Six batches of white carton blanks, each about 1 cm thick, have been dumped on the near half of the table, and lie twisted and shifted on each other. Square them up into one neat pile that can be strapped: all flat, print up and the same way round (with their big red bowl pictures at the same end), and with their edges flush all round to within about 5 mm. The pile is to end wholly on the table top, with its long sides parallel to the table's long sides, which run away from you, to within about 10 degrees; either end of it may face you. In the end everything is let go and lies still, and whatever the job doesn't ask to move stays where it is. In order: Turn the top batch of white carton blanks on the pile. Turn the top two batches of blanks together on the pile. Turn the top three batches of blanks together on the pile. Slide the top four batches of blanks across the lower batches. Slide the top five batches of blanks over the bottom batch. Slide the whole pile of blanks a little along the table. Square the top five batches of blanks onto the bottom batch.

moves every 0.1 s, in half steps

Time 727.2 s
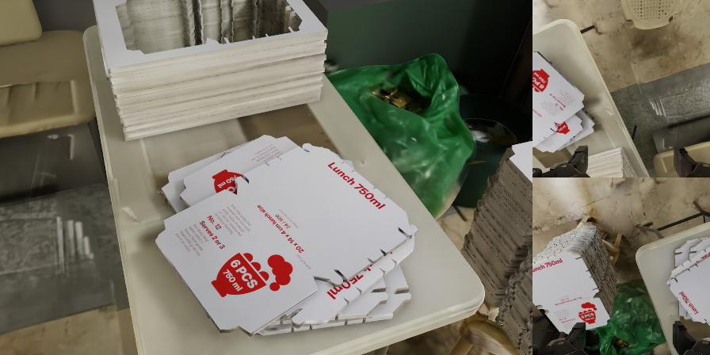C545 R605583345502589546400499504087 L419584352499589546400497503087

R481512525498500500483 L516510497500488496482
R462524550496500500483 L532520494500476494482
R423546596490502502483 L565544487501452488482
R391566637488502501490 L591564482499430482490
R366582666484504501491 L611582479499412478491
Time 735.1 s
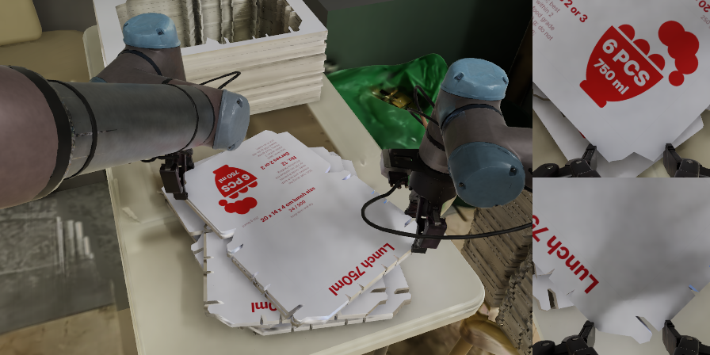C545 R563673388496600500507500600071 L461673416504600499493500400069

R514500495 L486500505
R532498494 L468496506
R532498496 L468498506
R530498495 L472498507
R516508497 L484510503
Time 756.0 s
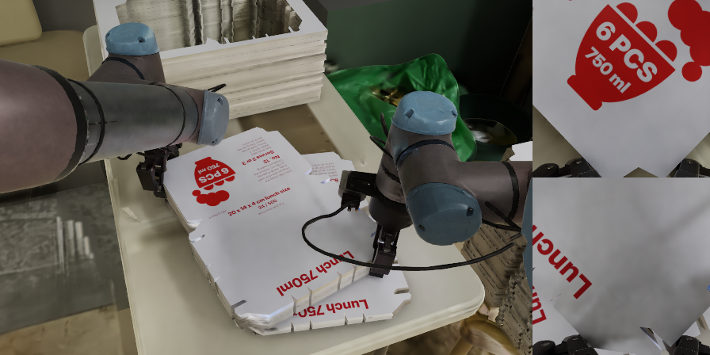C545 R548681381496600501524500597070 L451682425504600499476500403069

R503488488502506502500 L530492507500508498500
R509490470502516502500 L551494518500518498500
R516494455502524502500 L573496530500526498500
R519494443504530500500 L588496534500532498500
R521496437504536500500 L600496539500536498500
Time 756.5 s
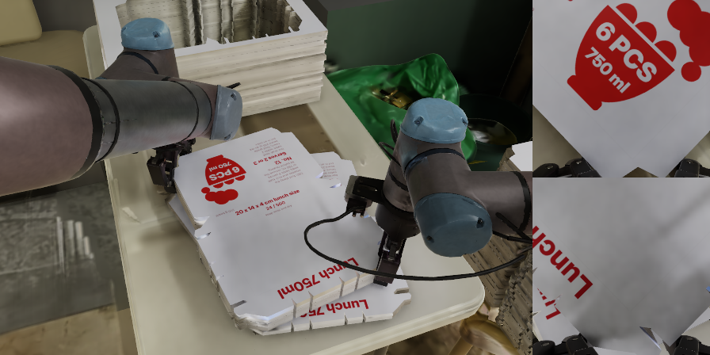C545 R550680375496600501533500594071 L458681428504600498467500406069

R521496437502536500500 L604494537500536498500
R519494439502534500500 L604494535500534498500
R514494453502528502500 L589496528500528498500
R510494462502522502500 L575496522500524498500
R505494478504516502500 L553498513500516498500
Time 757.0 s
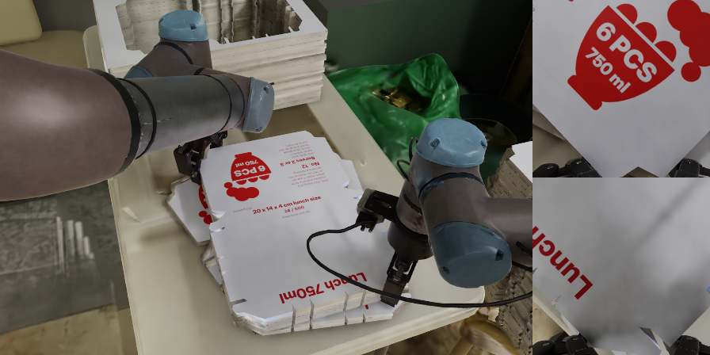C545 R553680366497600502548500588071 L470681433503600498453500412069

R500494490504510502500 L536498506500510498500
R498494498504506502500 L522498503500506498500
R498494502 L516498501
R498494504 L512498499
R498494506 L510498498
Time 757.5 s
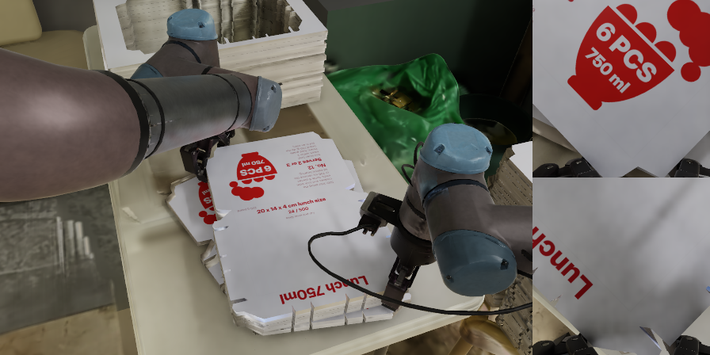C545 R553680365496600502551500586071 L473681434504600498450500413069

R498494506 L510498498
R498494506 L510498498
R498494506 L510498498
R498494500502502500500 L520496501498504498500
R500494492502506500500 L532496504498508498500
R505494482502514500500 L552496508498514498500
R507494470502518500500 L568496511500520498500
R507494472502518500500 L570498511500520498500
R507494476502518500500 L564498509500518498500
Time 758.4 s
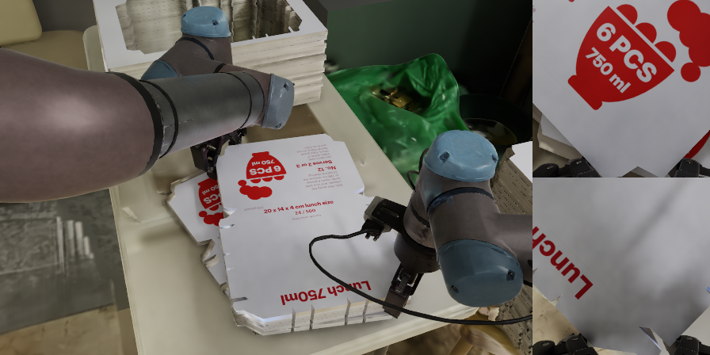C545 R554680362497600502556500583071 L478680435503600498445500417069

R505496486502512500500 L548500506500514500500
R500496492502508502500 L534502502498508500500
R500500496 L520504499
R500504496 L510508498
R513502489500502500500 L494506508
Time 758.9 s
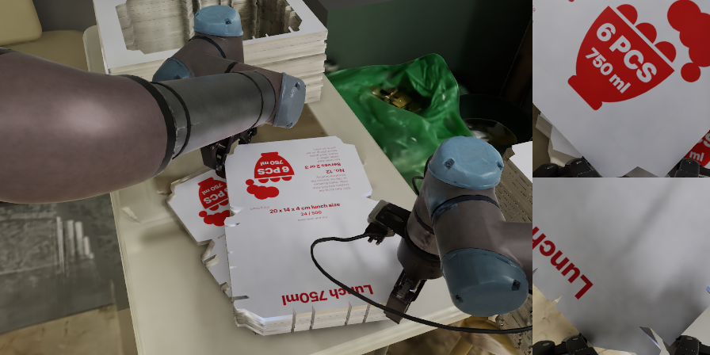C545 R555680359497600502560500580071 L483681437503600497441500419069

R527500477 L479504519500504500500
R527500477 L479504519
R523498483 L479502519
R510508492508500510500 L483510511492500490500
R502518500515500521500 L494520506485500479500
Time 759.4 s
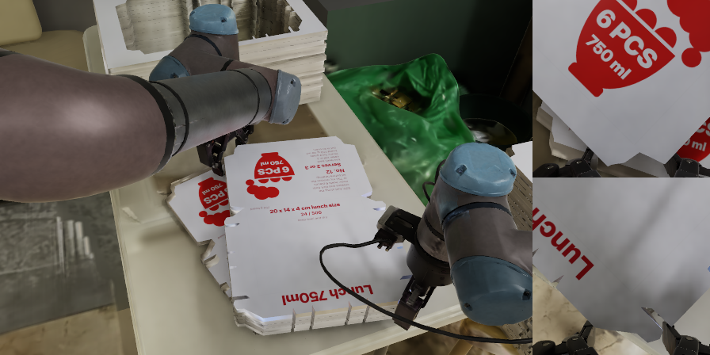C545 R558681356496600503560500580070 L481682439504600496439500420069

R498518504515500521500 L496520502485500479500
R498514504513500515500 L498516500489500483500
R498508502510500508500 L498510500492500490500
R498504502506500504500 L498506500496500496500
hold
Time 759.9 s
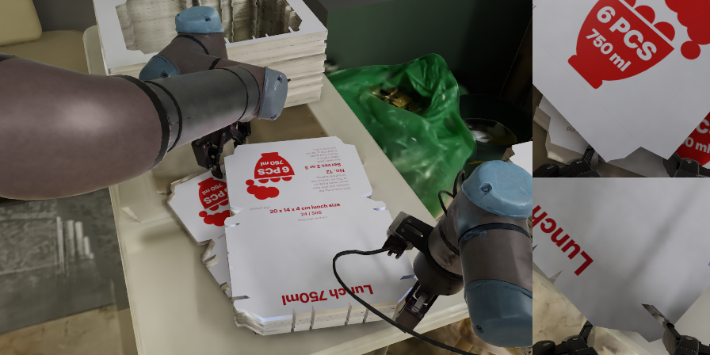C545 R557683357488599509560500580070 L481684439511599491439500420069

hold
hold
hold
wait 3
R492504510500496502500 L508498490500494498500
R483510519502490504500 L517498481498488496500
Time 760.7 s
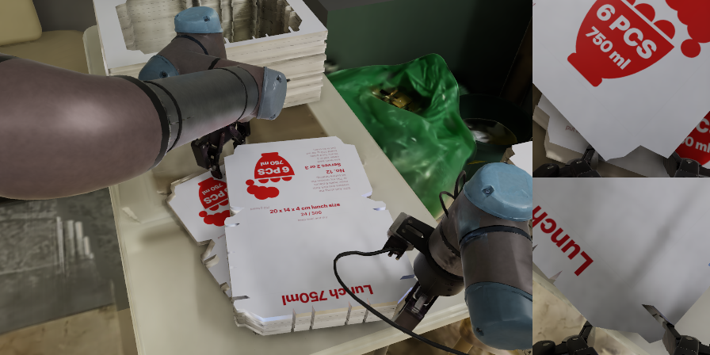C545 R557683357488599509560500580070 L480684439512599491440499420069

R481508521502490504500 L519498481498488496500
R481506519504492504500 L521494481498492496500
R482500509504504502500 L518500491500506498500
R482498499502518502500 L518502501500518500500
R488498499502514502500 L514502501500514500500
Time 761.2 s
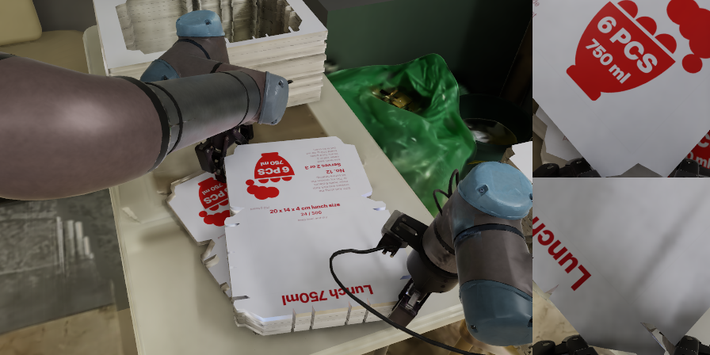C545 R555684359486598511560500580070 L483684437513599490441500419069

R492500500500506500500 L510500500500506500500
R496498502 L506502498
R496498502 L506500496
R498498502 L506500496
R496498502 L506500496
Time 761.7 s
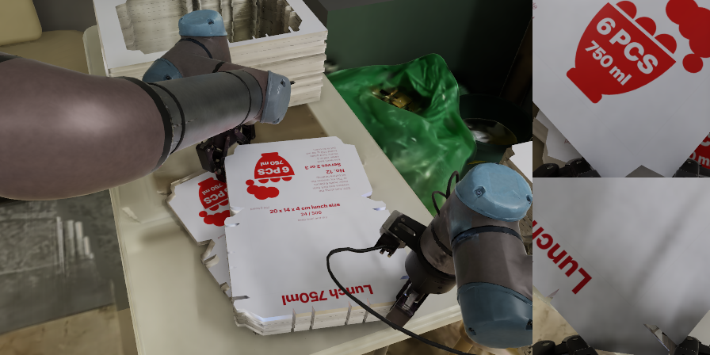C545 R554684359486599511561500579070 L483684437513599490440500420069

R496498502 L506500496
R496498502 L506500496
R496498502 L506500496
R496498502 L506500496
R496498506502498502500 L506500494
R496496508 L508500492
R496492510 L508496492
R496488510504498502500 L508492494
R495486512 L508490494
R495484512 L510486496
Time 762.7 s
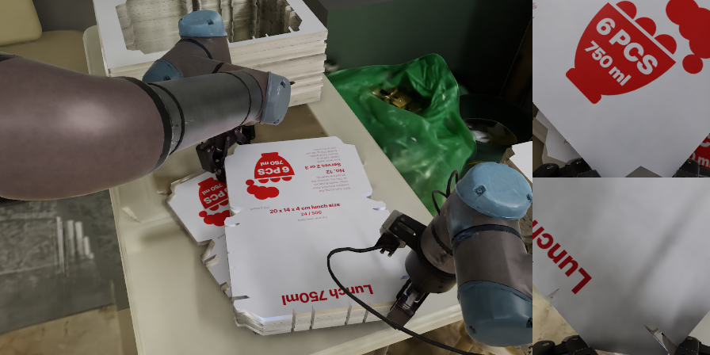C545 R554684359486598510560500580071 L483684437513599490440500420069

R493486514504496502500 L502486496500498498500
R493490518504494500500 L496488494500496498500
R489492525504490500500 L482488493500492498500
R486494533502488502500 L468490490500488498500
R482494539502484502500 L458490490500486498500
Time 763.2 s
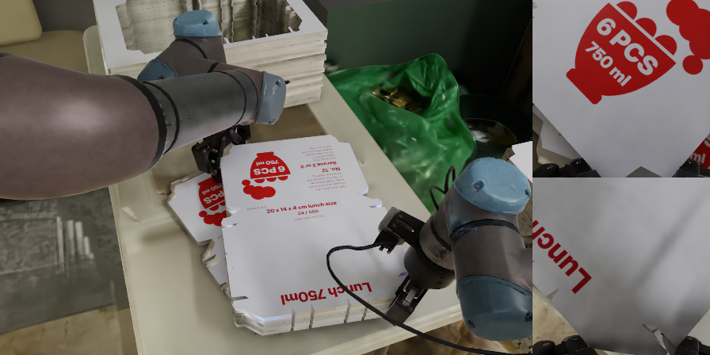C545 R554684361486598510558500582071 L480684436513599490443499418069

R480494543502482502500 L453490488500484496500
R478492547504480502500 L449490488500482496500
R478490547504480500500 L447490487500482496500
R478490547504482500500 L451490488500482498500
R478492545504482500500 L453490488500482498500
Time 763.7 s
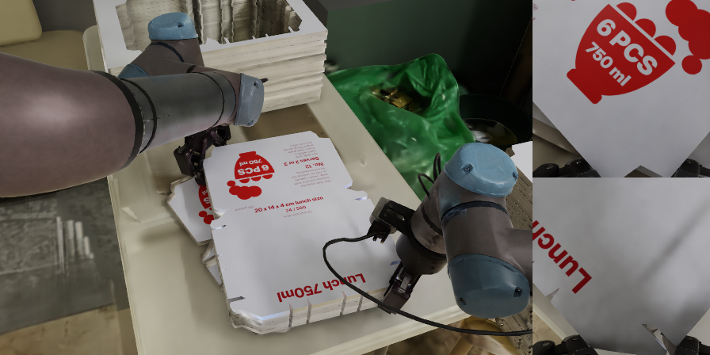C545 R552683366485598509550500587071 L471684435514599491450500413069

R480492537502486502500 L463490488500486498500
R482494531502488502500 L472490491500490498500
R487494523502492502500 L484492493500494498500
R489494518502494502500 L494492496
R491494514 L500492498
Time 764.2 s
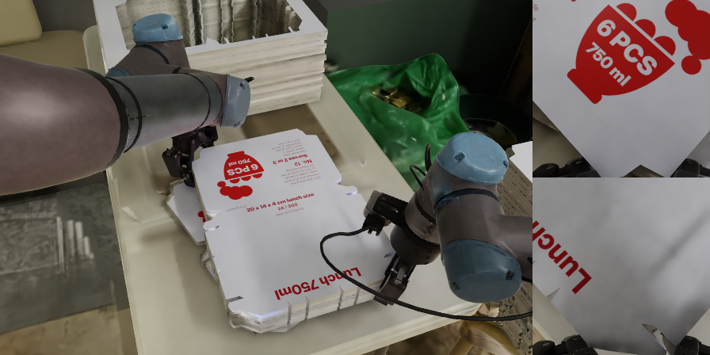C545 R550683370484598508545500589071 L466684433515599492455499411069

R492494510 L504492498
R492494510 L506492498
R492494508 L508492498
R492494508 L508492498
R492494508 L508492498
R491494512 L502492496500498498500
R489492514504496502500 L498492496
R485492521504494502500 L486492493500494498500
R481492527504490502500 L478492491500492498500
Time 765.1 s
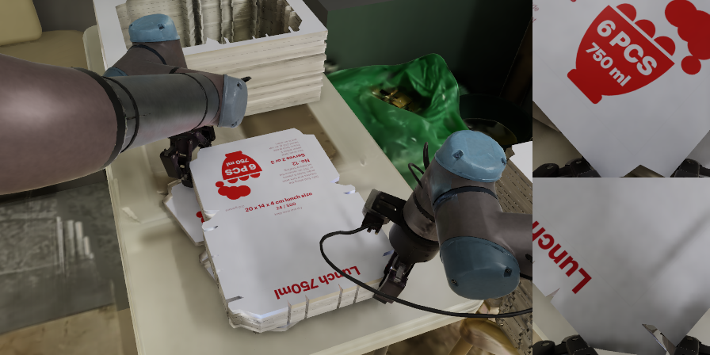C545 R550683371484598508544500590071 L465684433515599492456499410069

R478494531504488502500 L470492491500488498500
R476494535502486502500 L465492488500488498500
R474494535502486502500 L465492488500488498500
R474494533502486502500 L467492488502488498500
R477496529502488502500 L472494491502490498500
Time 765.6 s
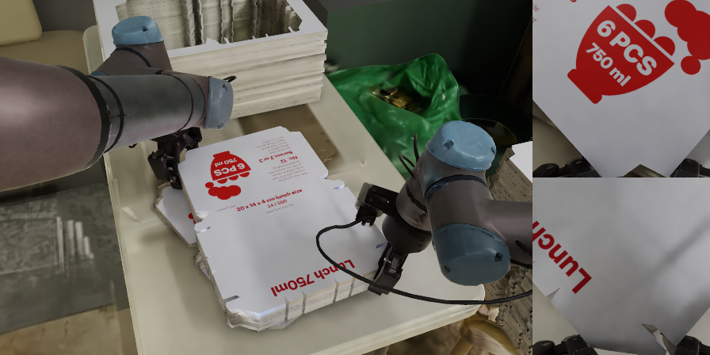C545 R548683375484598507538500592071 L459683432516599493462500407069

R479496525502490502500 L480494493502492498500
R483496517502494502500 L488498493
R485498511 L496502494498496500500
R490500506 L496506496
R494504500500498500500 L496510496
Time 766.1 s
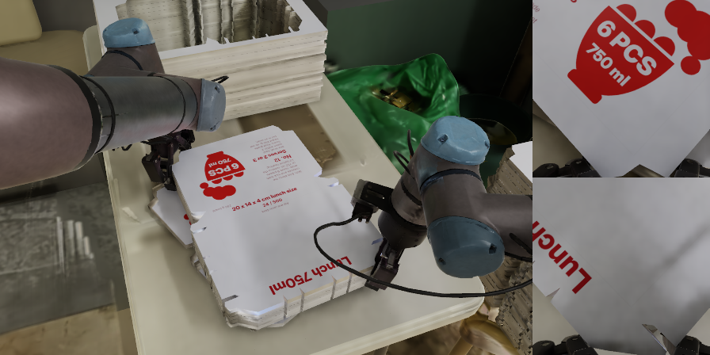C545 R547683377484598506535500594071 L456684431516599494465500406069

R510500494498500498500 L480506503500500502500
R529496487498500494500 L463504512500502504500
R529498487 L463502512
R527498487 L471496513
R514498493 L486496507
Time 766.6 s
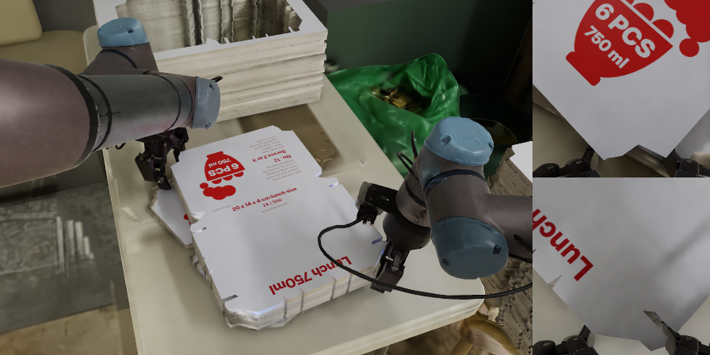C545 R549684375485599506535500594070 L453684432514599494464499407069

R504500496 L496496504
hold
hold
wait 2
R514498509498480498500 L484498491502478502500
R529496515498460496500 L469496484504458504500
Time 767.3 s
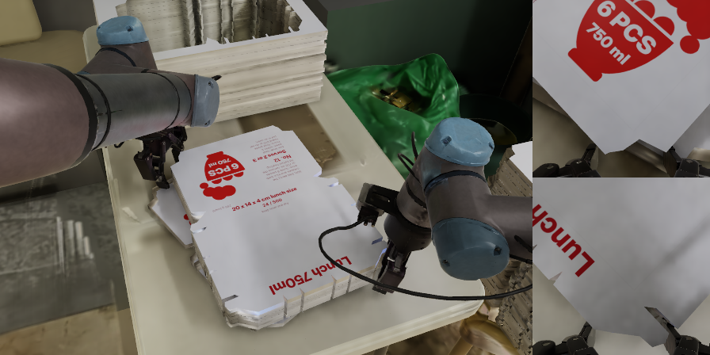C545 R550683375486599505533500594070 L452684432514599494466499406069

R541496558498412492500 L438496447504410508500
R551498597499370488500 L412492414503368512500
R540498632501340486500 L407496383499338516500
R525498655503324484500 L411498362497322516500
R507500639503344486500 L434498377495342514500
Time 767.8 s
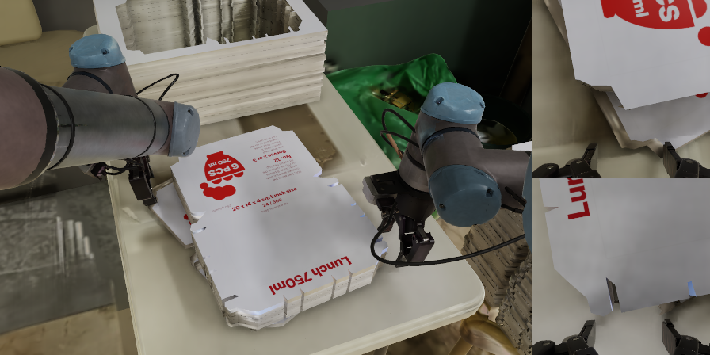C545 R556683390492600498470499595070 L441684420508600502530499405069

R490500616502366490500 L453500396496366510500
R489510572502412492500 L473512435498410508500
R488520531502450496500 L487524469498450504500
R492522502500482498500 L496524498500480502500
R495518484500500500500 L499522516500500500500
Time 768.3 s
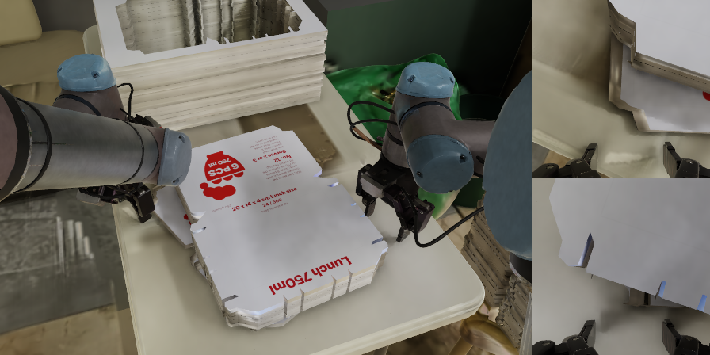C545 R554684400497600497432500573070 L437685411503600503568500427069

R495512474500510500500 L503518524500508500500
R496508468500514500500 L504510532500514500500
R494502466500516500500 L504502532500516500500
R492500464500516500500 L504498532500518500500
R490500459500518500500 L504496532500518500500
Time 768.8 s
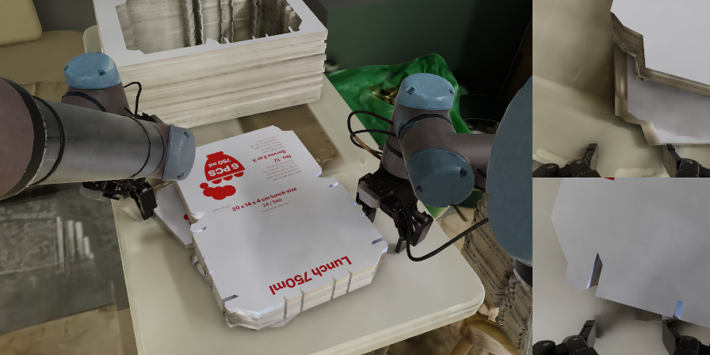C545 R554686395497600497437500578070 L437687415503600503563500423069

R488500457500518500500 L505496530500518500500
R488500455500518500500 L507498528500518500500
R484502451500518500500 L509498530500518500500
R484502451498518500500 L511498529500518500500
R482502451498518502500 L511498529500520500500
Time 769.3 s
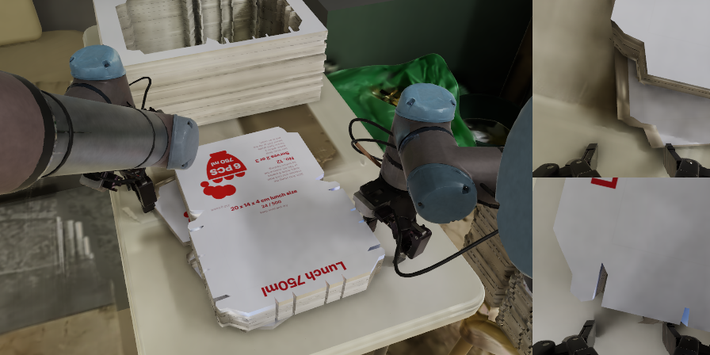C545 R552686389497600498445500583070 L438686420503600502556500417069

R480502451498518502500 L513498529500520498500
R480502451498518502500 L513498527500520498500
R478502451500518502500 L515498527500520498500
R478502453500518502500 L517500527500520498500
R478502453500518500500 L517500527500518498500
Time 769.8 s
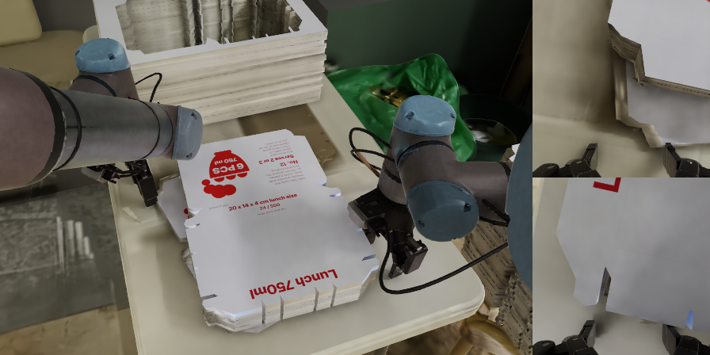C545 R550686383497600498453500589070 L439686424503600502547500412069

R478502453500520500500 L519500525500518500500
R476502453498520500500 L519500525502520500500
R476502453498518502500 L521500525502520500500
R476502455498518502500 L521500525500520500500
R474500455498518502500 L521500525500520498500
